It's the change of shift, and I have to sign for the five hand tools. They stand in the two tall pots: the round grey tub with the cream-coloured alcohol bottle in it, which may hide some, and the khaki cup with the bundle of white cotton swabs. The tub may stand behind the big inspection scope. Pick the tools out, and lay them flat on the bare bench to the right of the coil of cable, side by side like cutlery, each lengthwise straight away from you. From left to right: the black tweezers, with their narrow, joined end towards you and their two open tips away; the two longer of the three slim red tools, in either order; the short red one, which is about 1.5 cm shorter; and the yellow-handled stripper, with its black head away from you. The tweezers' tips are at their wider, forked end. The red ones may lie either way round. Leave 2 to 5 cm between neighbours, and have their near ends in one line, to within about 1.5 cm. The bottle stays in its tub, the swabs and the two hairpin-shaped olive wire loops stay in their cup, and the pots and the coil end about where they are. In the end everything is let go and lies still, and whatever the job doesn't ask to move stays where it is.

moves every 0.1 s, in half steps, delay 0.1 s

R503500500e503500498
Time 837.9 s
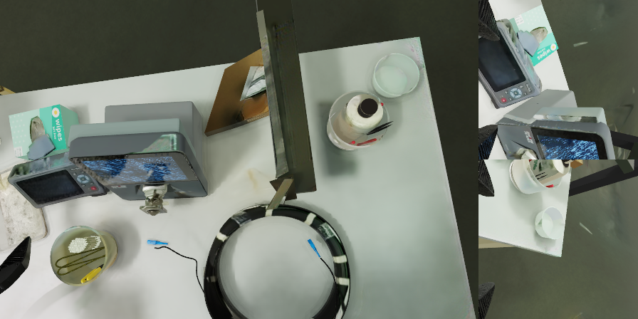C581 R611662271469559574594505535093e573652172 L386661246529559576593499464093e423640138

R509498499501500494500e509496491
R520496498500500490500e518494480
R527492496502500486500e530488469
R532488497504500482500e538484461
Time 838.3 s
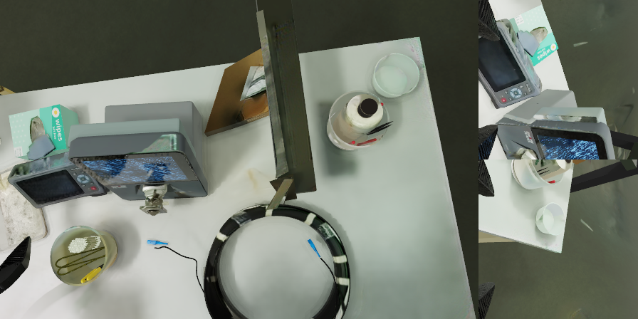C581 R613661271472560575594500535093e576651169 L386661246529559576593499464093e423640138

R537484496502498479500e545478453
R536478499503496476500e554470452
R530472504505496477500e558462447
R522470507505494477500e560454443
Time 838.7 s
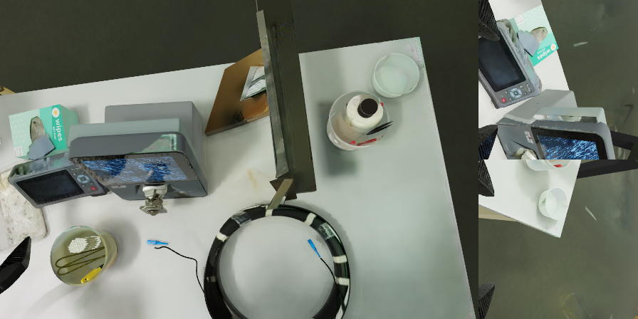C581 R620657272480560577592485536093e586646160 L386661246529559576593499464093e423640138

R511468512507492475500e564444445
R496468518508490480500e566436448
R479472519506488484500e566428455
R465474523505488487500e567422463
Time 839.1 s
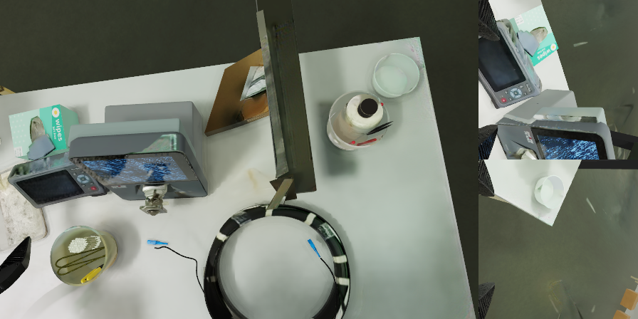C581 R621649277484557581587469539093e599634150 L386661246529559576593499464093e423640138

R449480524504486492500e565416471
R435490522503486498500e563414482
R425500519501490502500e559412493
R416510513498490504500e554414503
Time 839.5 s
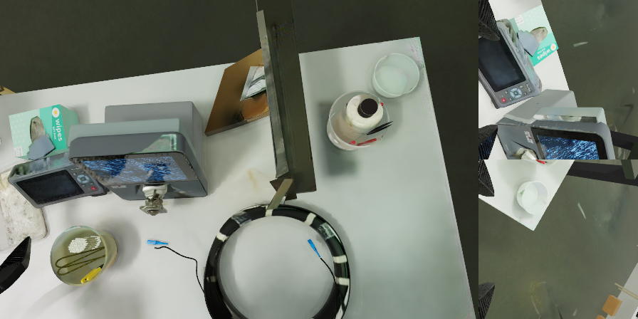C581 R610644283480553582582464544093e612617146 L386661246529559576593499464093e423640138

R411520506494492509500e550416516
R410532500491496511500e546422526
R411540492488498514500e541428534
R414546485484500516500e536436541
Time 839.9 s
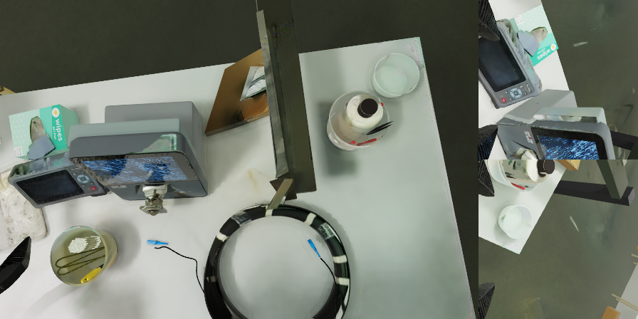C581 R592648285473554580583472547093e622601149 L386661246529559576593499464093e423640138

R421554478482504513500e530446545
R426556472479504512500e524454547
R431558465479504512500e519462548
R445554463480506509500e514470544
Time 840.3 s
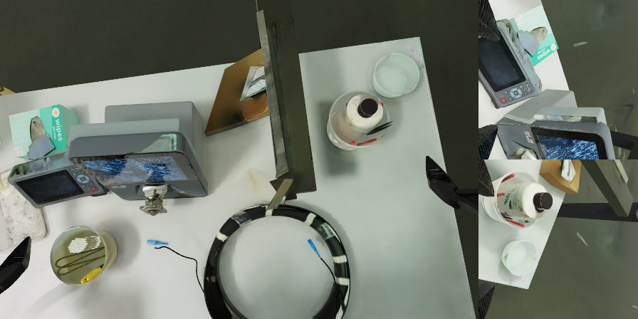C581 R576658281470560574588487546093e628590158 L386661246529559576593499464093e423640138

R449552460479506508500e512478541
R459544466482506505500e509484537
R468536469485506503500e506488530
R477528475490504503500e503492522
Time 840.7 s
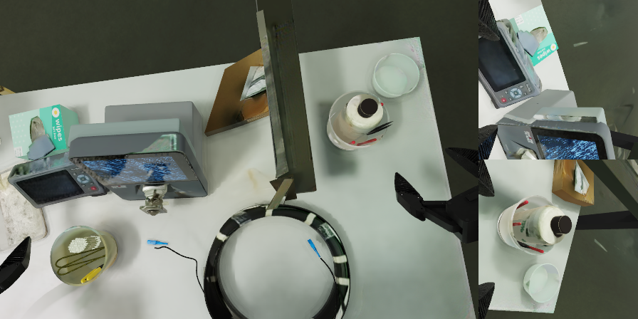C581 R567668274471568567591497542093e630586166 L386661246529559576593499464093e423640138

R485514486494500502500e501496512
R494506495e501498504
hold
hold
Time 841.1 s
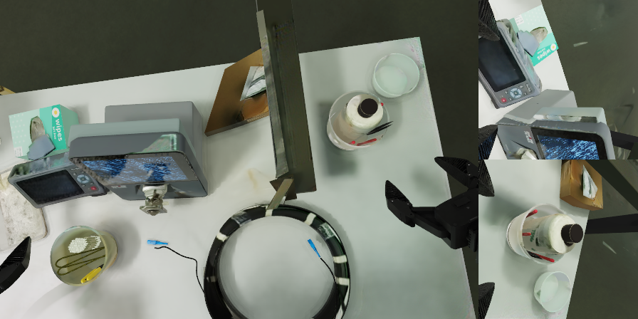C581 R565670271471571564591500542093e631585168 L386661246529559576593499464093e423640138

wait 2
R504504509507492507500
R510510517513484515500
R528530522518476522500
R529534531526470526500
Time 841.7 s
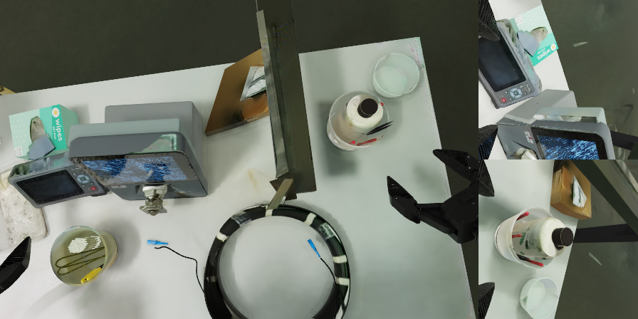C581 R564670275458561567586504551093e631586169 L386661246529559576593499464093e423640138

R535548529522470524500
R525542512511480512500
R525542512510482510500
R511524512512482514500
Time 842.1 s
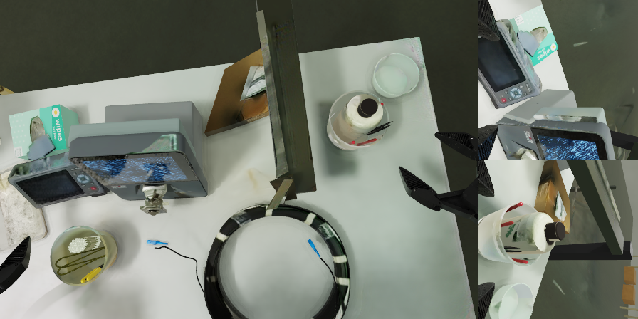C581 R569674282437541566574507567093e631587183 L386661246529559576593499464093e423640138

R514538510509482506486
R507532507510482510486
R505528504505488507466
R503524498501494502472
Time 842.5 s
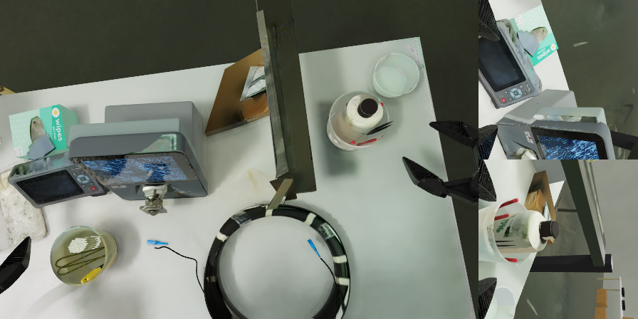C581 R570677285426529560565507576080e626592202 L386661246529559576593499464093e423640138

R501508502502496503460
R500508503502496503471
R497512510507490507471
R496516515514484512482
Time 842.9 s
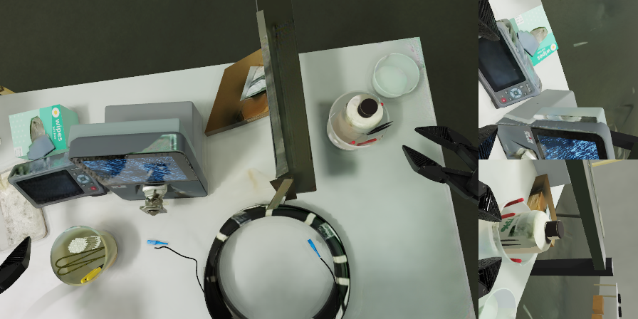C581 R571679286423525558561507579037e623598206 L386661246529559576593499464093e423640138

R489522515514482512490
R485524510511482512500
R490514507507492507500
R498508501
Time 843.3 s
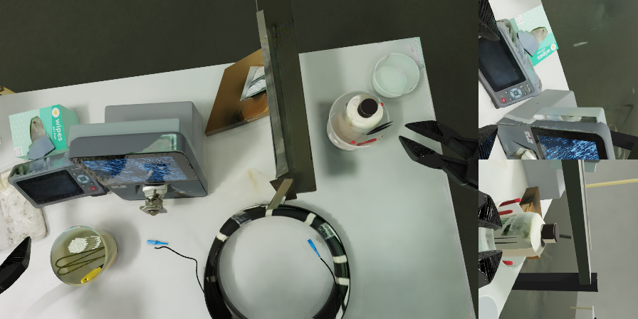C581 R568681290414513550551504586024e615611213 L386661246529559576593499464093e423640138

R503504498
hold
hold
hold
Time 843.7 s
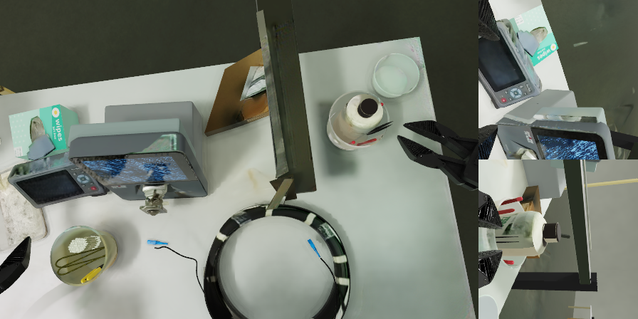C581 R568682290414512550551504586024e613613213 L386661246529559576593499464093e423640138

hold
R486502508
R473504517
R468504518
R473504514498498501500
R480504509
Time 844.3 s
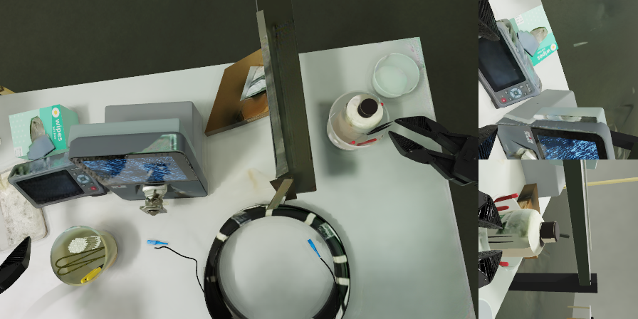C581 R564682292414512550551504586024e612614214 L386661246529559576593499464093e423640138

R484502509
R492502506500500500477
R496502501500500500477
R500500500500500500485
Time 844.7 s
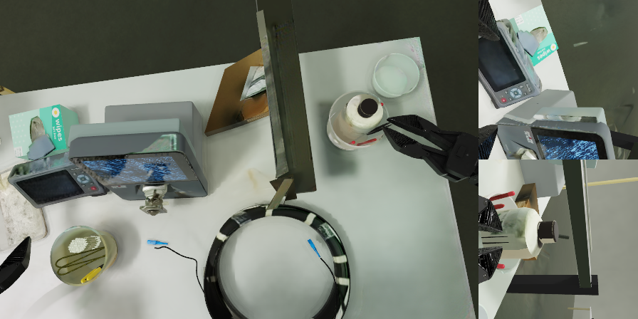C581 R561683294414512550551504586012e611614216 L386661246529559576593499464093e423640138

R499502498500500500493
R499480498499500498493
R498458501499500498493
R508428504
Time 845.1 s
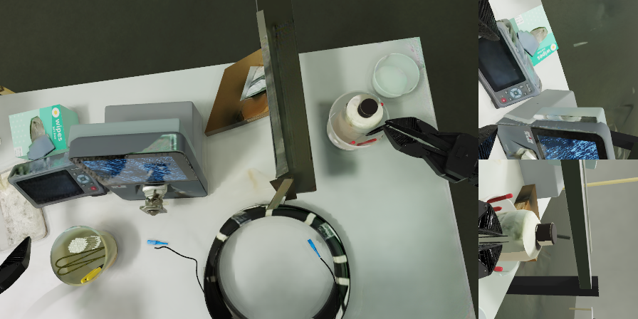C581 R561681293414513550551505586008e613611215 L386661246529559576593499464093e423640138

R508412501
R511390502
R512374504
R517386496492506496493
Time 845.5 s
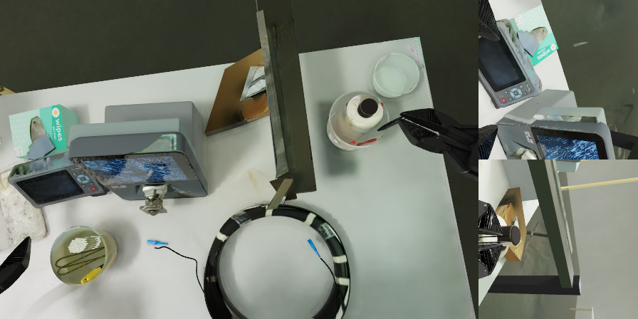C581 R562663293414514549550505586008e623596208 L386661246529559576593499464093e423640138

R518406485483512490493
R515436472476514487493
R507460478483512490493
R505470472482514488493
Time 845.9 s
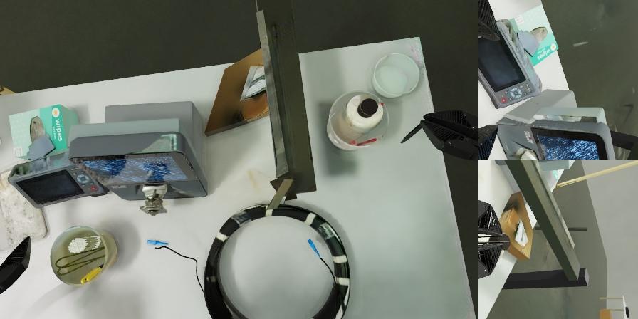C581 R566652287420530552558515580008e631585184 L386661246529559576593499464093e423640138

R506484474482512488493
R502486457477514482493
R501512433459520473493
R495516423456522472493
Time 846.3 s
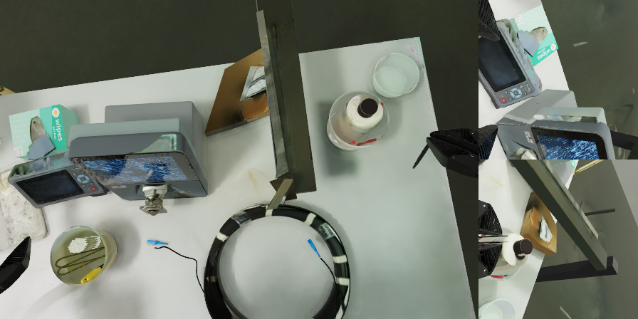C581 R568653278432552552569523568008e631588168 L386661246529559576593499464093e423640138

R488526425458522471493
R484546426455522471493
R479556429455520471493
R480568433452520470493
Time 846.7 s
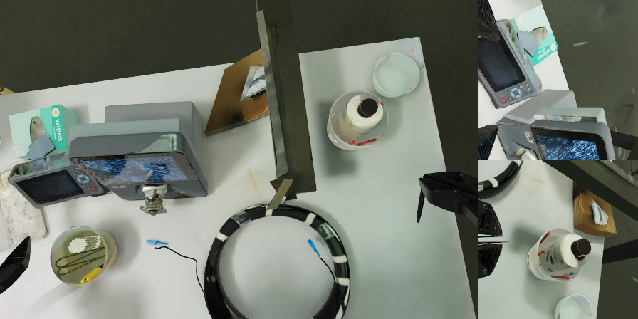C581 R567662262455581539586526544008e631585169 L386661246529559576593499464093e423640138

R479578432450520471493
R479592436449520473493
R479598439448522471493
R481606445446522469493
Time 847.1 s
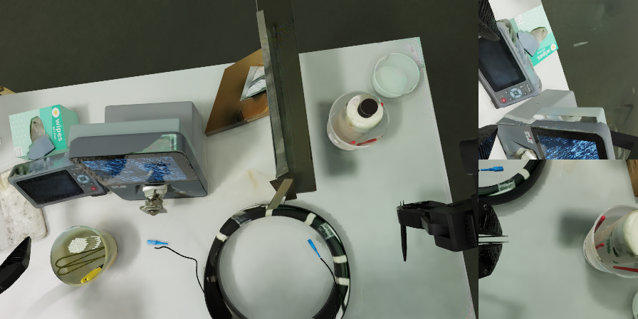C581 R563678250479597512596518520008e629581192 L386661246529559576593499464093e423640138

R480608448448522471493
R488600459457518474493
R492590469465514478493
R498572484482506488493
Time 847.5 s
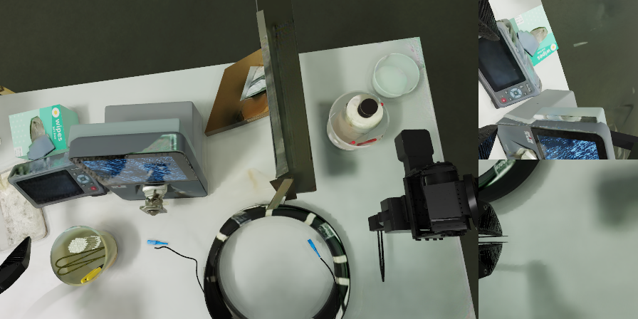C581 R559698241497598481600503501008e619584219 L386661246529559576593499464093e423640138

R503558493495500496493
R504540495
R502526496
R500512497
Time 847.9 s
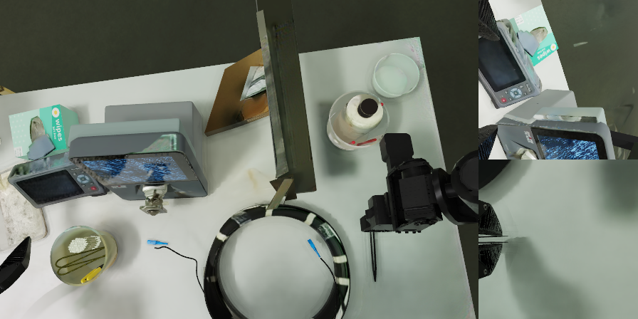C581 R559709240500597476600500499008e613589226 L386661246529559576593499464093e423640138

R500504497
hold
hold
R500502500500500500514
R500502500500500500514
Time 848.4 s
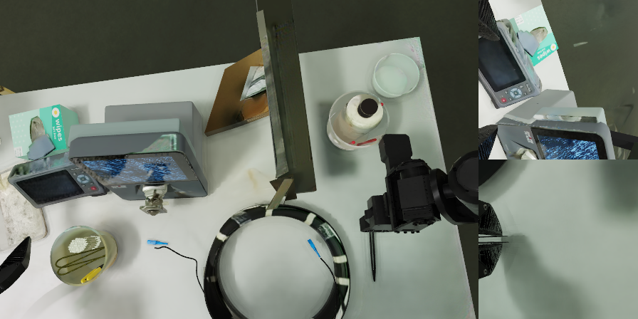C581 R559709240500597476600500499009e613589227 L386661246529559576593499464093e423640138

R500500500500500500512
R500500500500500500505
hold
hold
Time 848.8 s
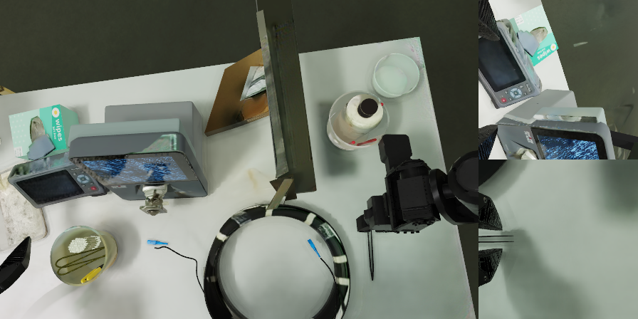C581 R559710240500597476600500499021e613589226 L386661246529559576593499464093e423640138

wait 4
R500476500
R500452500
R500438510515498504500
R498434518532494507500
R500440524546492509500
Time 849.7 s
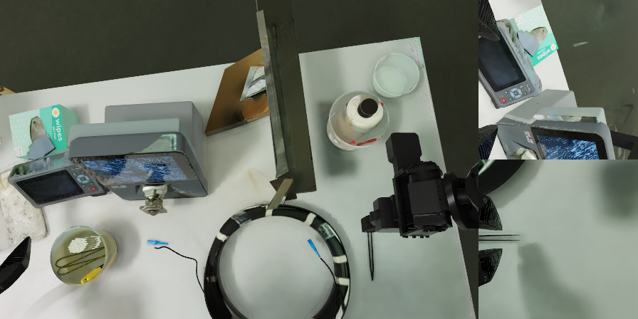C581 R560701241500599483600501501021e618586220 L386661246529559576593499464093e423640138

R499448533557490511500
R497454537558490513500
R498458538558490513500
R501466543558492513500
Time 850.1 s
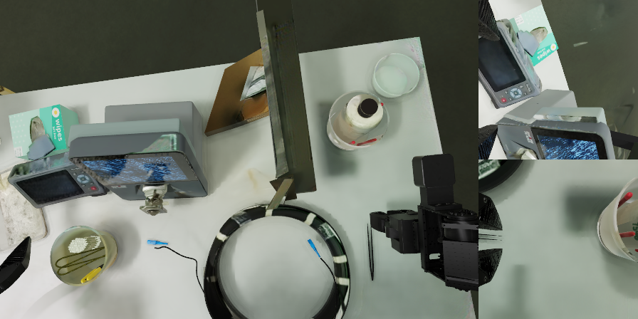C581 R560690250492597525599506510021e628584198 L386661246529559576593499464093e423640138

R499474540555492512500
R500482542555492512500
R500490542554490511500
R503500539553490509500
